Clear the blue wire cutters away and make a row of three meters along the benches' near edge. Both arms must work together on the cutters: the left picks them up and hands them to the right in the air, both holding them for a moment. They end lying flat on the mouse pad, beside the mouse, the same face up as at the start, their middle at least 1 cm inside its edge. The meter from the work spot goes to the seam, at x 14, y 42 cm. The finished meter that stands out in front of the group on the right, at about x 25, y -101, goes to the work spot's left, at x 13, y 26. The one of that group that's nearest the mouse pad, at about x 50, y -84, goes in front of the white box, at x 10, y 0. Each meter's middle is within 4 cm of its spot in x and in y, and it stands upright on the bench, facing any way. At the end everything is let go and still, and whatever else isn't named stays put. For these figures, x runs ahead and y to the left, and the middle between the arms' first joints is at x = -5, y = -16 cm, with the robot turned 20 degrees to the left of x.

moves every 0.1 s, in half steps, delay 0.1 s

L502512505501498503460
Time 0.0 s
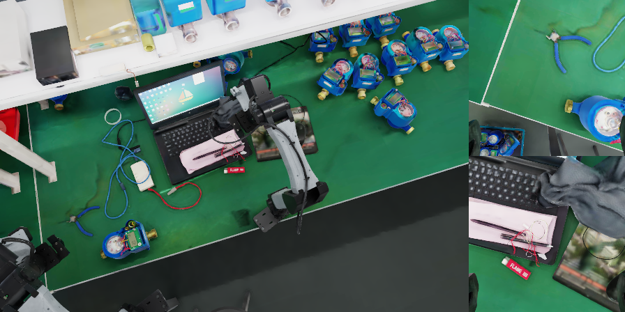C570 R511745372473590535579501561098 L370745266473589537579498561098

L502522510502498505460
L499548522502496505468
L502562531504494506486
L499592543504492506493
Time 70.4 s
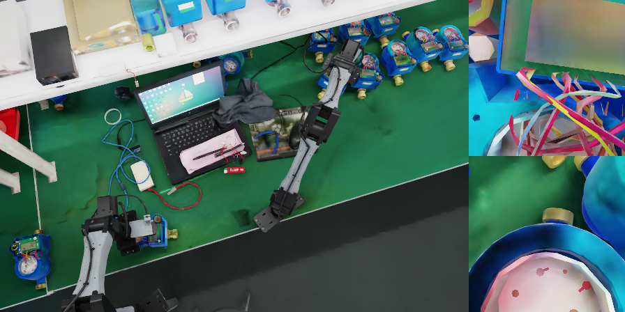C570 R614799455530581551585502448097 L420798284525597502525496403091

R466288457530494482490 L491360531526474490490
R445266437531488483490 L473368536530460491490
R426246430536482483490 L457388529527448492490
R404248430540474483490 L441428511519436491490
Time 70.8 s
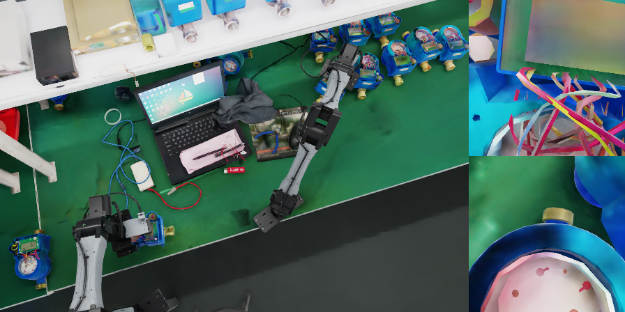C570 R608794442528584546586499449097 L417785284523597510538500408091

R383266434542466483490 L433454499515430491490
R364308436539458486490 L424460495514424493490
R353348438535454489490 L421466492514420493490
R349380436530452491490 L416466492514418493490
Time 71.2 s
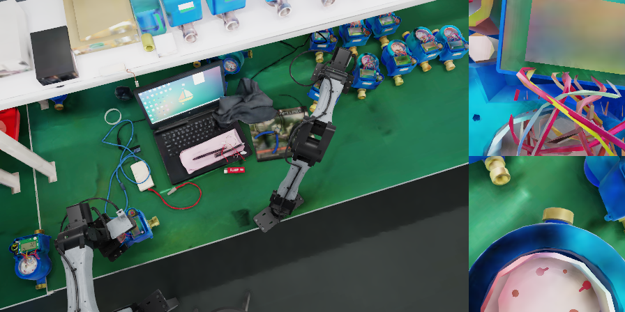C570 R591778428523581554592499462097 L405783281519597518569500428091

R350394435529450493490 L414464493515416496490
R353396432529450493490 L412464492515416496490
R354396430530452496490 L410462491516416498490
R354394430532452497490 L405460493515416500490
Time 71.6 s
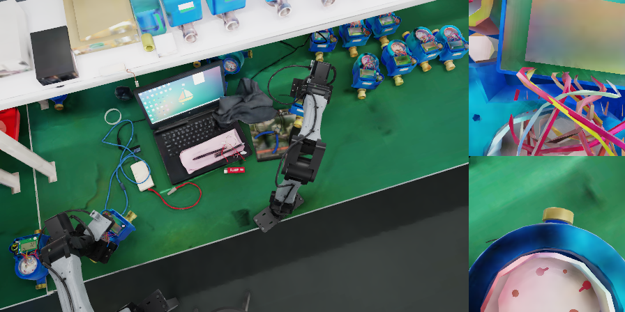C570 R569778415510583555599500483097 L392783277510597524593500463091

R355402428531450498490 L399458495517416501490
R355412426529450499490 L404462495516420503490
R358422425527450503490 L406466496514424502490
R361428424526452505490 L422482494512432503490
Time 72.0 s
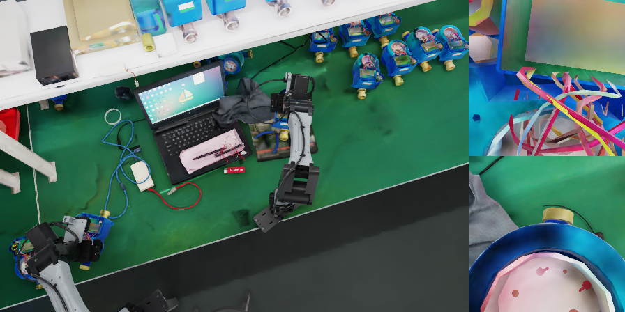C570 R547774401496582557600500507097 L380783274499596527600500503091

R366430422526454505490 L431496494510440502490
R367434420525452507490 L444514498510452502490
R369436419525454509490 L457530494508462501490
R372440418522454510490 L470538500506474502490
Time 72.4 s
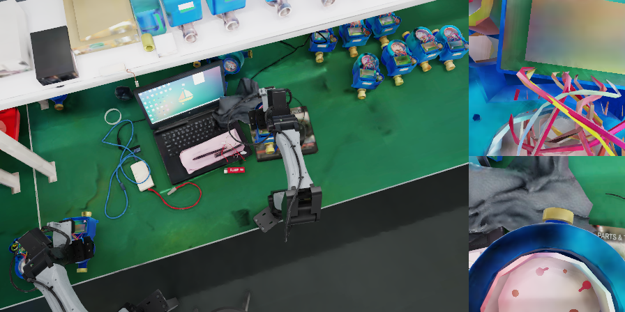C570 R525772387481582555594500533097 L374788272493596527596500527091

R373444416521454511490 L475538507506482502490
R375446415520456513490 L477526512506488502490
R378448414518456514490 L478518515506492502490
R374442419517456516490 L476500509505494504490
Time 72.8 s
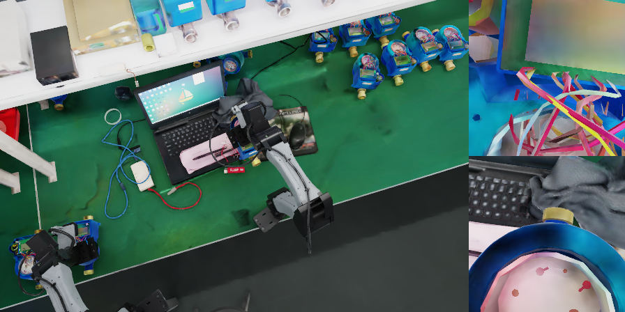C570 R503771372466581547581500559097 L375797271494597524594498533091

R369436425518458519490 L473488506504496506490
R369432421517458521490 L475490502502496505490
R368428418516458524490 L479498498498496504490
R371424411515458526490 L479500498
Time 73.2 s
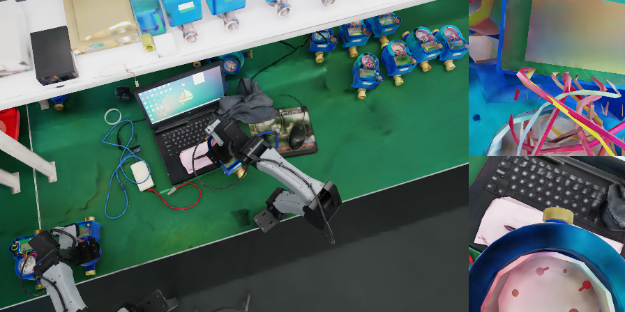C570 R484773355455582535561500579097 L375799271494597524594497533091

R372416407513458530490 L480502496497496503490
R375412402512460532490 L480502496497496503514
R377414396511460531490 L480502496497496503508
R379416388508458532490 L480502496497496503507
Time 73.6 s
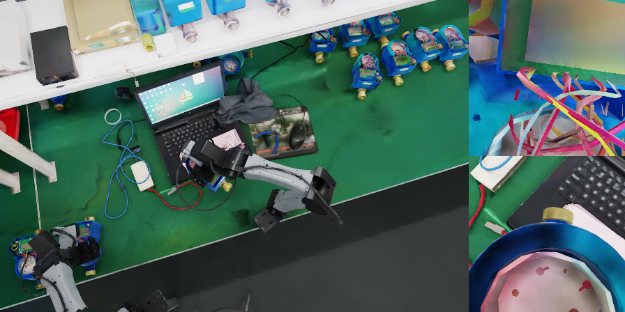C570 R466774337447582522538499593097 L375798271494597524594498533098

R381418383506456531490 L481502494
R387418374503456532490 L484502497
R392416368502454531490 L484502497
R394414362499454532490 L485502495
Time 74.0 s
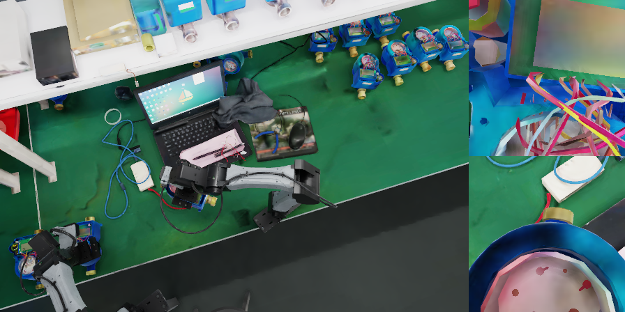C570 R451776317443582508513499599097 L375798271494597524594498533098

R395412360496454533490 L485502495
R396414363496454533490 L485502495
R398418364495456533490 L485502495
R403432386495462533490 L485502495
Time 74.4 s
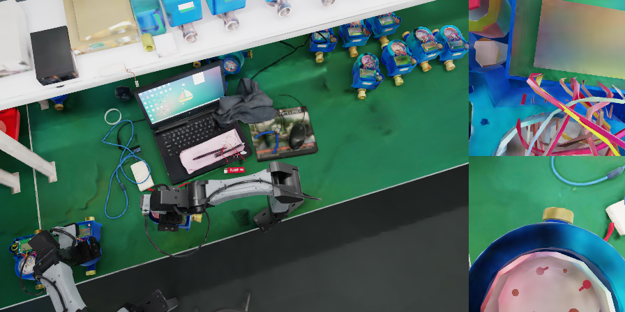C570 R437779297442582495491500600097 L375798271494597524594498533098

R408444405492470534490 L485502495
R423476440492480527490 L487502494
R435502465495490522490 L489500495
R445494476495494522490 L492500494
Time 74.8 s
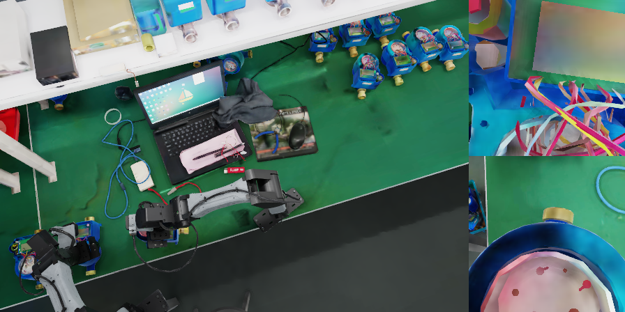C570 R427789287442581489482501598097 L374799271494597524594497534098

R452484481495496522490 L493500495
R468478484496496520490 L493500495
R475478487496496518490 L493500497
R485470489496496514490 L493500495
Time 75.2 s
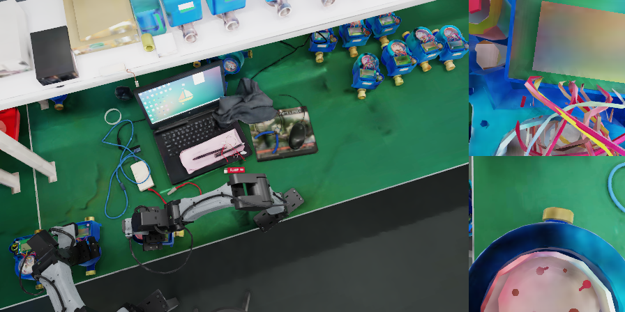C570 R423798287442581489482501598097 L374799271494597524594497534098

R490462489497496512490 L493500495
R493466491498496510490 L493500495
R499484493500496504490 L493500495
R501488492 L493500495
R503492493499496502490 L493500497
R503492493499496502514 L493500497
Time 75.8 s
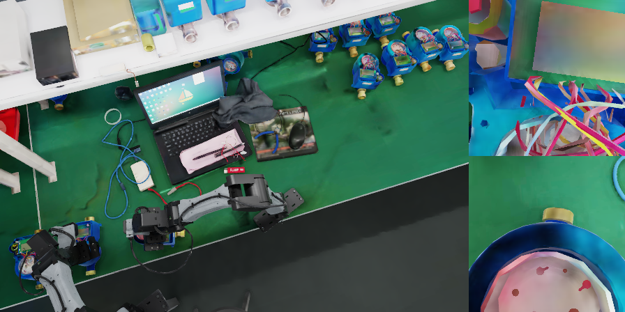C570 R424800287443582489482500598097 L374798271494597524594497534098

R503492493 L493502495
R503492493 L495502496
R503492493 L495502496
R503492493 L495502496
R503492493 L495502496
R503492493 L495502496
R503492493 L495502496
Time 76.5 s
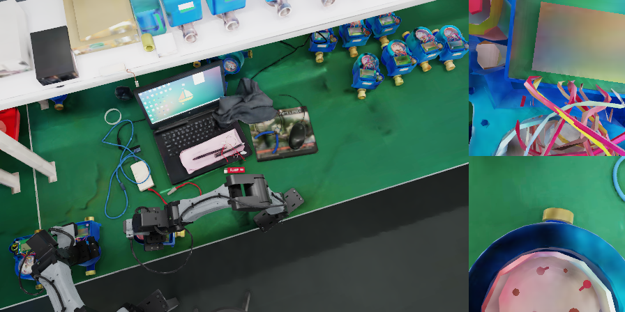C570 R424800287443582489482500598097 L373798271494597524594498534098

R502492494 L495502496
R502492494 L497502497
R502492494 L497502497
R502492494 L497502497
R502492494 L497502497
R502492496 L497502497
R502494496 L497502497
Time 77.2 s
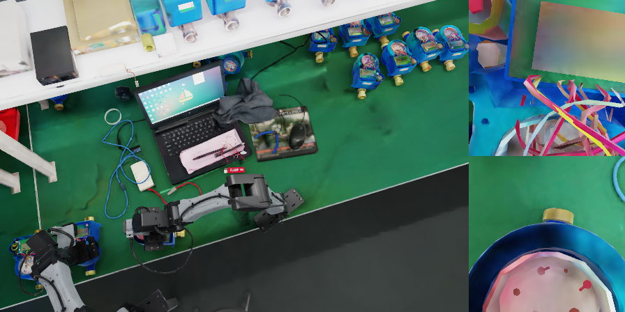C570 R424799287443581489481500598097 L373798271494597524594498534098

R503496497 L497502497
R503498497 L497502497
R503500497 L497502497
R503500497
R503502497
R503502497
